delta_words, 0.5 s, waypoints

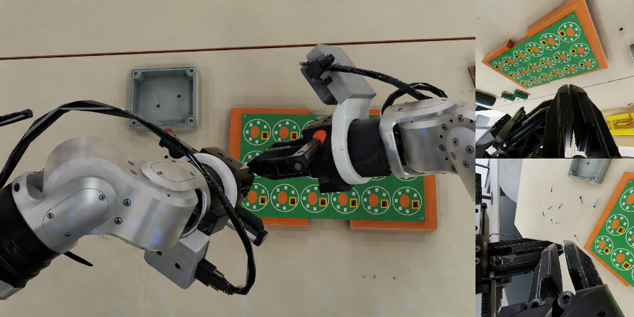R -26 564 149, -86 51 4, 44 70 56, 8. L -42 570 135, 30 90 32, -82 8 57, 2. Camera 690, -8 96 26, 100 8 0

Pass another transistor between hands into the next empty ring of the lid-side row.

R left 1 down 1 near 1 tipleft 1 close 8 L right 0 tipaway 0 close 2
